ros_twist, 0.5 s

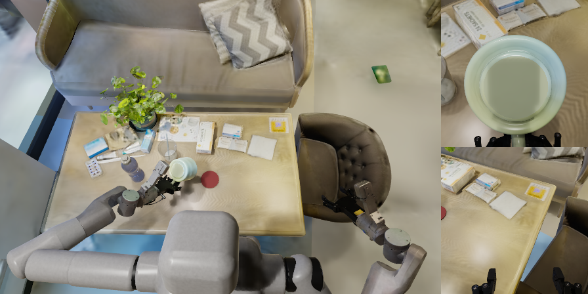R 260 -421 316, 74 35 -58, 42 -91 -1, 70. L 362 186 143, 54 -49 -68, -63 -78 6, 16. Camera -7 -39 1275, 43 2 -90, 1 -100 -2

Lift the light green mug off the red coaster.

right_twist: {linear: {x: 0.000, y: 0.000, z: 0.000}, angular: {x: 0.00, y: 0.00, z: 0.00}}
right_gripper: {position: 0.070}
left_twist: {linear: {x: -0.015, y: 0.133, z: 0.039}, angular: {x: -0.35, y: -0.47, z: -0.22}}
left_gripper: {position: 0.000}
